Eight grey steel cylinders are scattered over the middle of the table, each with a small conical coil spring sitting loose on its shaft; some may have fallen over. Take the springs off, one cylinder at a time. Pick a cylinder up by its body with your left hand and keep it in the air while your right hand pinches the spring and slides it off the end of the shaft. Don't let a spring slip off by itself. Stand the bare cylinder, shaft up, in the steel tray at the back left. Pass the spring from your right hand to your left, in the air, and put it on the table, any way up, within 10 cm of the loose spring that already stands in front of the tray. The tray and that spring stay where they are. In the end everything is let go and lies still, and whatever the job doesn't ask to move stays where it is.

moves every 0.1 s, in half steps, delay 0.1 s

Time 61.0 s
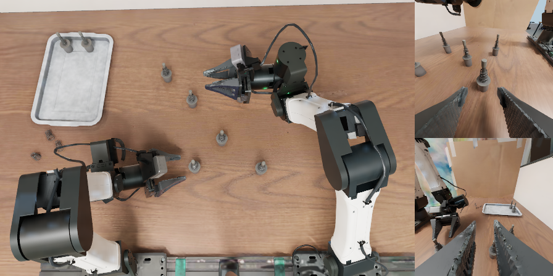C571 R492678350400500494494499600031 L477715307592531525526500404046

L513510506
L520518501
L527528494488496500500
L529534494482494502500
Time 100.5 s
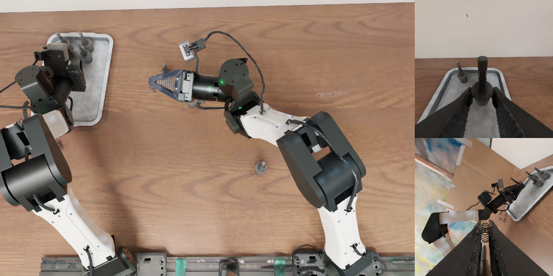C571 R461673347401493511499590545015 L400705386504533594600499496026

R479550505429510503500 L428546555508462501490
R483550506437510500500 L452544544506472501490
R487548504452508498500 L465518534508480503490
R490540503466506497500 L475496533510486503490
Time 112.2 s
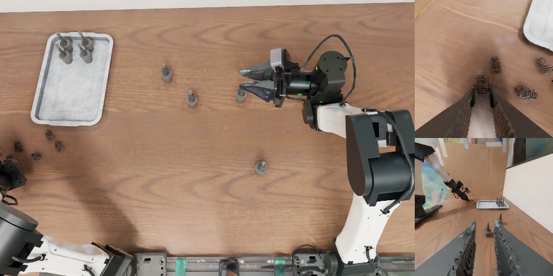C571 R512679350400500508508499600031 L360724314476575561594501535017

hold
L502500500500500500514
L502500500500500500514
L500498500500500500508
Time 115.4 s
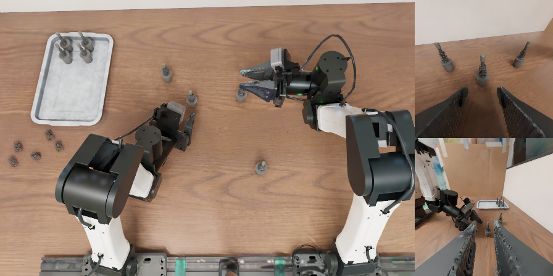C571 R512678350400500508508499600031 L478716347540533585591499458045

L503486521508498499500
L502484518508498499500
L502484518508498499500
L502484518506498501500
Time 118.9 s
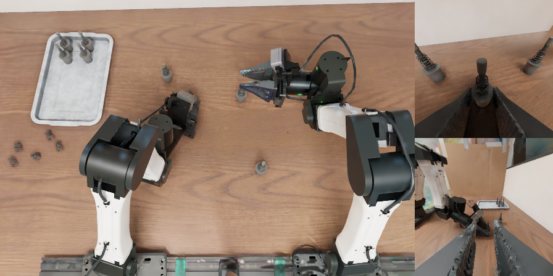C571 R512678350400500508508499600031 L482721358540530587591501458026

L500490500498500500491
L500476500498500500491
L500438500498504500491
L498400498502506498490
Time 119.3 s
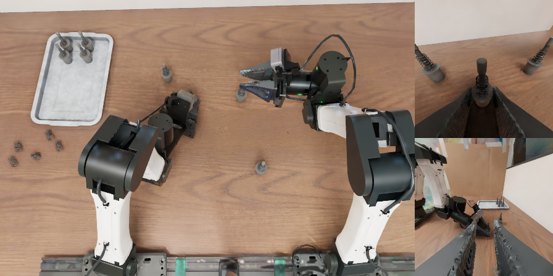C571 R512678350400500508508499600031 L482721358539533586591500458026

R482500500500496500500 L480364487508518497490
R466500499500494500500 L463344475515530496490
R423500502500486500500 L439368460512538498490
R379500502500478500500 L437398445512548500490
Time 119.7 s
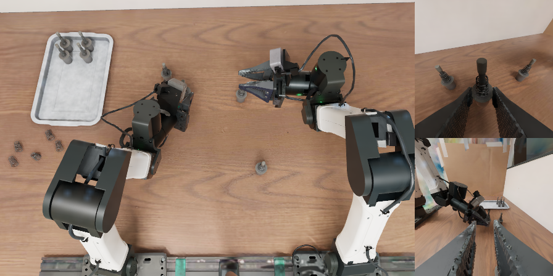C571 R509678349400500505505498600031 L475702357545535583588498453026

R350506504500478500500 L450426439510554499490
R344522507496482499500 L464436437512558500490
R365526510494492499500 L490434454516556500490
R385524515496498499500 L507422477522552499490
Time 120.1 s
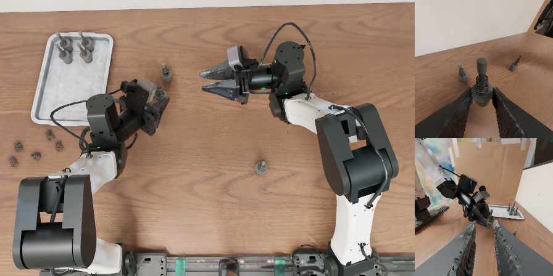C571 R484676347401500489489497599031 L464699349559539570578493438026

R419522517 L521422497528542500490
R441522520496506499500 L526434503526532499490
R465524520494506497500 L520454499518522498490
R477526519494506497500 L513468496512516498490
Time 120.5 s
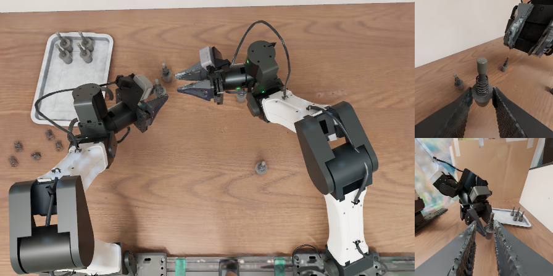C571 R476675347401499488488496599031 L466692350568534564569498428026

R484526516494504497500 L509476493508512499490
R484524514496504499500 L507478495508510499490
R484524512496504499500 L507478495508508499490
R484526512494504497500 L506476497508508499490
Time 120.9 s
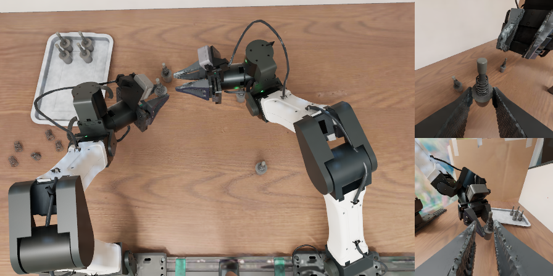C571 R475676347401500489489496599031 L467692349570534563567498426026

R487520508 L504478497508508499490
R491508505 L502482498506506499490
R496502503 L500488498
L498492498
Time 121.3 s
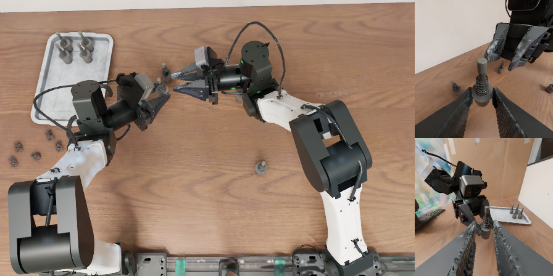C571 R473678349400500491491499600031 L468690349573531561564500423026

L496494499
L496494501
L496494501
L498496502
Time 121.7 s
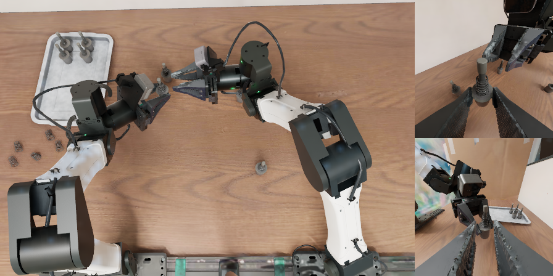C571 R473678349400500491491499600031 L468689349573531561564500423026

hold
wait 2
R492502499
R482502498
R464504497
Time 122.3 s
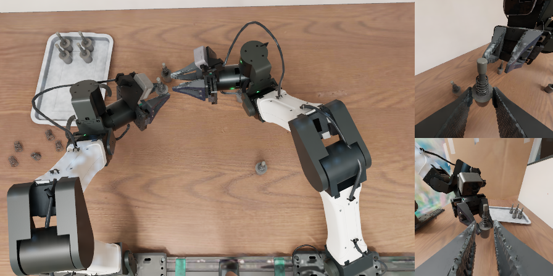C571 R473679349400501491491499600031 L468689349573531561564500423026

R452504498
R458504498
R469502502
R487500506
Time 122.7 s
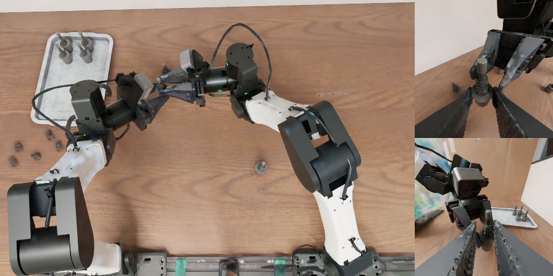C571 R465679347401501489489499599031 L468689349573531561564500423026

R495500505
hold
hold
R500502502500500500495
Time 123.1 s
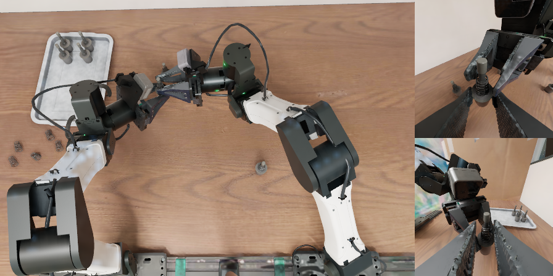C571 R464679348400501490490499600031 L468689349573531561564500423026

R500502502500500500495
R500500502500500500490
R500498500500500500490
R500498500500500500490
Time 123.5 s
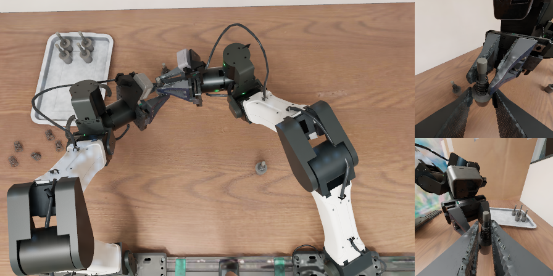C571 R464680348400501490490499600021 L468689349573531561564500423026

R500498500500500500491
R500490500500500500492
R500484500500500500492
R500464500500500502495
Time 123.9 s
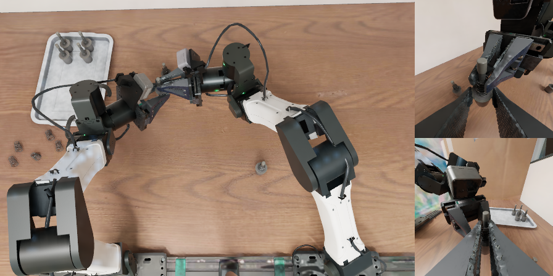C571 R464680348400501490490500600015 L468689349573531561564500423026

R502444498502500502495
R502420498504500503505
R503396496505500505500
R505382495511500508500 L503500496
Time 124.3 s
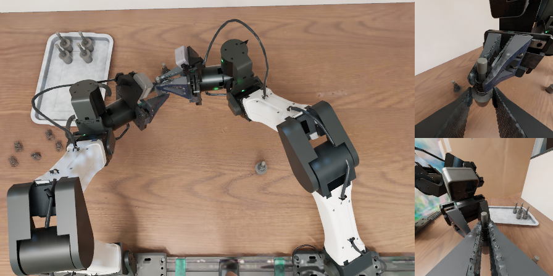C571 R464679349401504490490506599015 L467689350572531562565501424026

R505376493513500508500 L503502494
R505392493513500508500 L503506494
R507412493511500508500 L505506493
R507438493509500505500 L503506494
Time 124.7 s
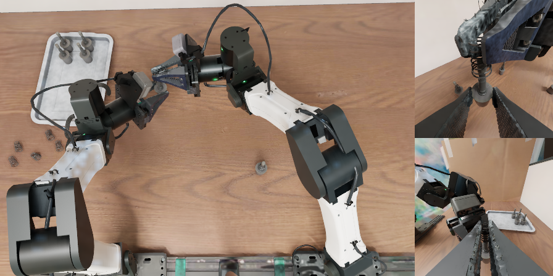C571 R463668349401502490490503599015 L467688350572531562565501424026

R507452491505500505500 L503506494
R507452491507500505500 L501506494
R507452491507500505500 L501506496
R507452491507500505500 L501506496
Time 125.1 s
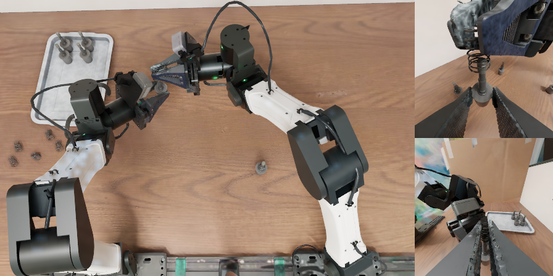C571 R463668349401502490490503599015 L467688349573530562564501423026

R507452491507500505500 L501506496
R507458493507500505500 L501506496
R504474497 L501506496
R502492498 L500506498
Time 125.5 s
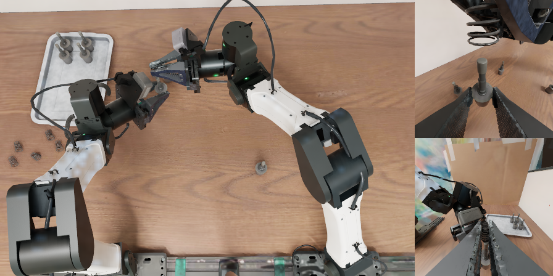C571 R464662348401501490490499599015 L467688349573530561564501423026

L500504498
hold
hold
R502504502
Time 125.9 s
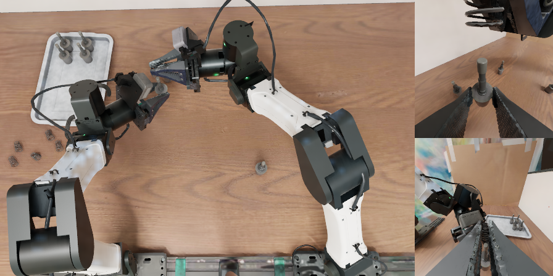C571 R464661348400500490490499599015 L468689349573531561564500423026

R502504502
R500504500
R500504500
R500504500
R500504500
R500504500
R508506501494502499500 L484502498500496500490
R516510502488502500500 L468502496500492500490
R516518500470504500500 L425504504502482500490
R516530500452506500500 L387502513504474501490
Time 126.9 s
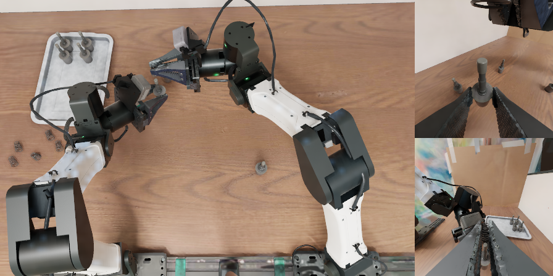C571 R464661348400499490490499600015 L465690349571531563566499425026

R510536501432508499500 L360508534504464503490
R502540502419510499500 L354516551502460502490
R495544505411514500500 L355524573502458500490
R491550507407514500500 L350522593502452500490
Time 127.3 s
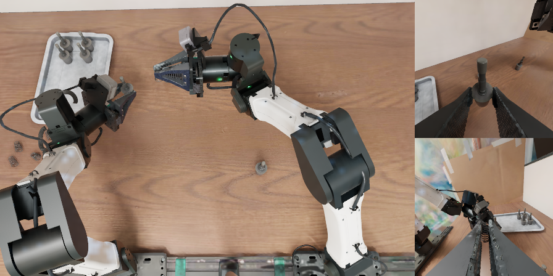C571 R466663347400495494492525597015 L443692353558531576580500439026

R483554506405514501500 L347522603502448500490
R477556503405512501500 L345526606500444500490
R475562505405514501500 L349540607498444498490
R477568507405514501500 L351552605498442498490
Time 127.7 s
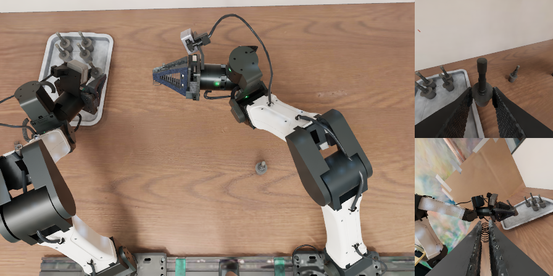C571 R464666347400492502496561579015 L422696368538530587591502460026

R477572507405514501500 L385570592498450498490
R475574507405514501500 L413584579498458498490
R475578507409514500500 L446584559498468498490
R477578507413514499500 L465578548498476498490
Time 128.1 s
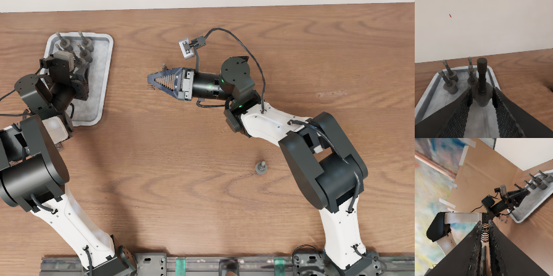C571 R460670346401492511497590543015 L405710381517531594598501481026

R481576508424512498500 L479552538500484498490
R483574506432510497500 L485532534502488500490
R487570504448508497500 L486512526504490501490
R490566503458508494500 L485504522504492501490
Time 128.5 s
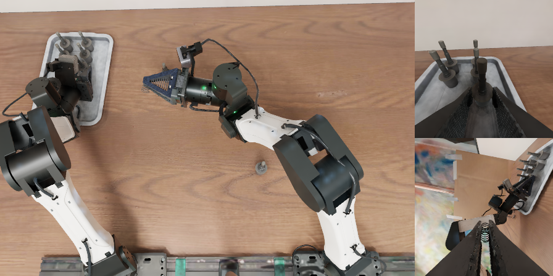C571 R458673347402493516496598517015 L404717384514532594599500485026

R494564503471506494500 L487502519504494501490
R496560501479504493500 L487502519504494501490
R496556501485502492500 L488504517504494501490
R496556499487502492500 L488504517504494501490
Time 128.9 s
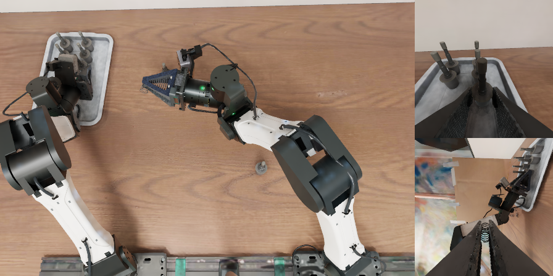C571 R458674347402494519495600507015 L404717385513531594599500486026

R496556499489502490500 L492506511
R496548497491502493500 L497504508
R498528498497500496500 L499500506
R500510500 L499498504
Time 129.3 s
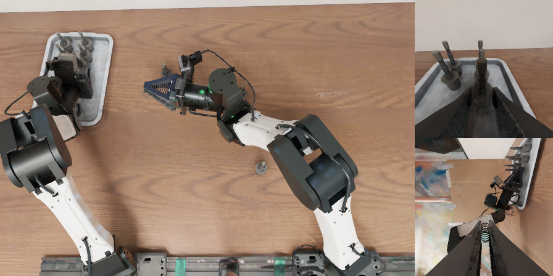C571 R457681347402498520499600501015 L403718386511531595599500488026

hold
hold
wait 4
L500504500
L500510500
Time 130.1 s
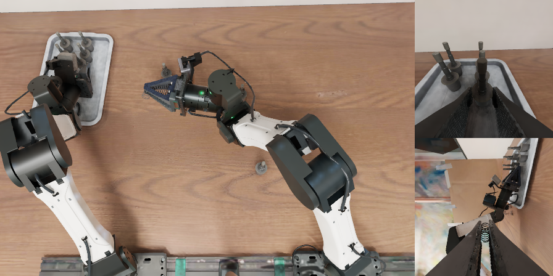C571 R457682347402499520499600501015 L403718386511530595599500489026

L500514498
L500514498
L500508498
hold
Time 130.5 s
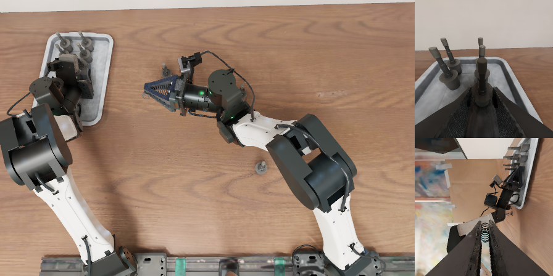C571 R457682347402499520499600501015 L403720386511530595599500489026

L500500500500500500514
L500500500500500500514
L500500500500500500509
L501506496
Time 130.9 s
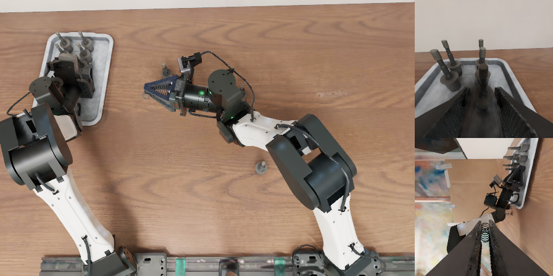C571 R457682347402499520499600501015 L402719387510529595599501489038

L501492494
L501478492
L499438478
L497394463
L507358434501502504500
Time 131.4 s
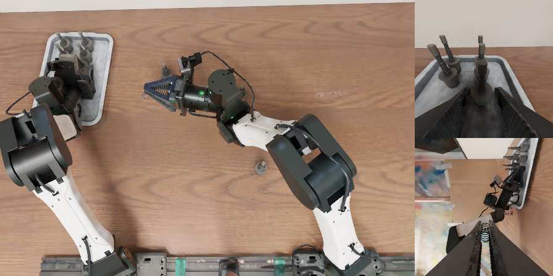C571 R457682347402499520499600501015 L403716385511533594599498489038

L516352409499506506500
L530382383491508507500
L544408369487512508500
L558428365485514508500
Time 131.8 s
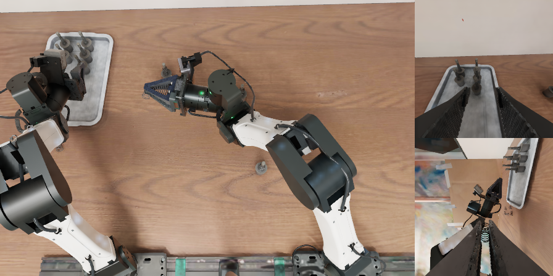C571 R457682347402499520499600501015 L407697372512538592599498488038

L563434363485516510500
R488498502 L568440370485516510500
R477498505 L573444379486516512500
R448494511 L588458399484516512495
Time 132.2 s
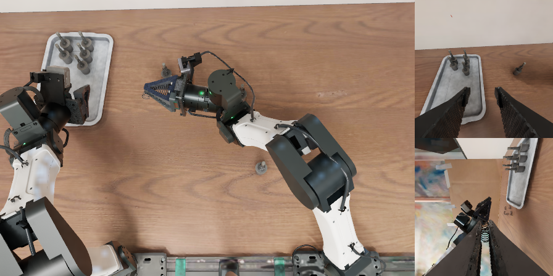C571 R457682347402499520499600501015 L418684347517551584598498482038

R423490514 L602472417482516512495
R418486513 L599492455485512510495
R425488514 L581508483487506508500
R450488515502506502500 L551522497487500504500
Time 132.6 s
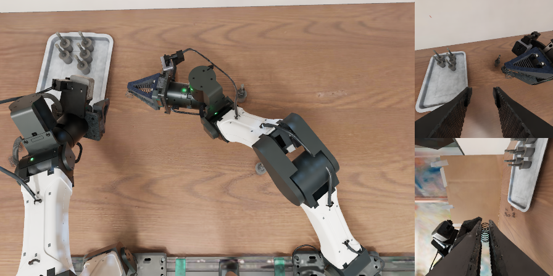C571 R446683348401500517500600501015 L434679339523557579596500472032

R468488516502508502500 L528522500490494503500
R482490512500506502500 L506518497492492501500
R489490511 L499516496494494501500
R491492507 L495514493496494499500
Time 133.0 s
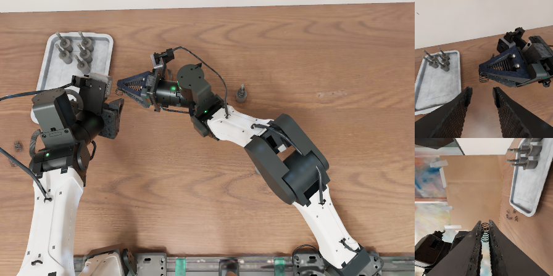C571 R441682350402499518499600501015 L440680340522560577596501472032

R493492505 L499512494
R494492503 L499512494
R494492503 L501512492
R494494503 L501512492
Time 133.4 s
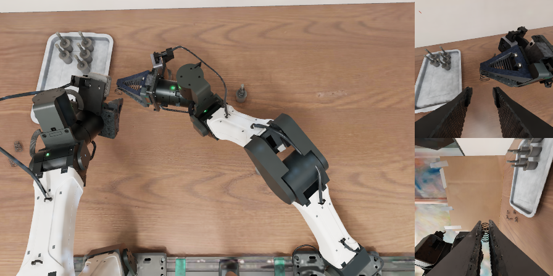C571 R441682350402499519499600501015 L440680340521560577596501473032

R496496501 L501510492
L501506494
hold
hold
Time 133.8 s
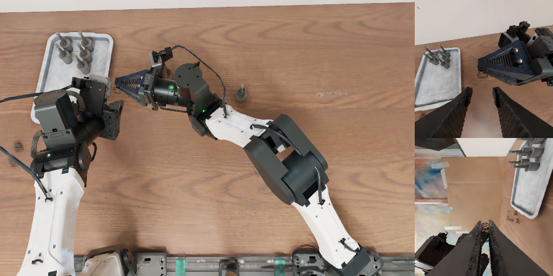C571 R440681350402498520499600502015 L440682339521561576596500474032

hold
L500496500
L500496500
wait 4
L503500508
L504500515
L506500531
